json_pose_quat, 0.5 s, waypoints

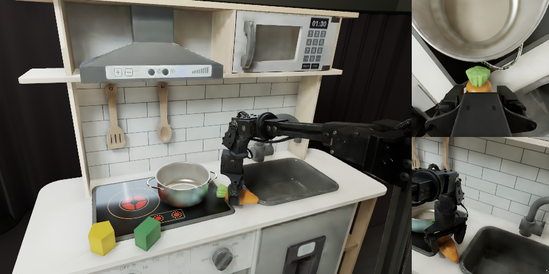R 312 16 21, 1 0 -100, 82 -57 0, 50. Camera -100 291 351, 83 -40 -38, -42 -91 3
{"arm": {"position": [0.312, 0.016, 0.021], "rotation": [0.000, -0.887, -0.461, -0.004], "gripper": 0.050}}

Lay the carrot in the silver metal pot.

{"arm": {"position": [0.310, 0.015, 0.018], "rotation": [-0.003, -0.891, -0.455, 0.007]}}
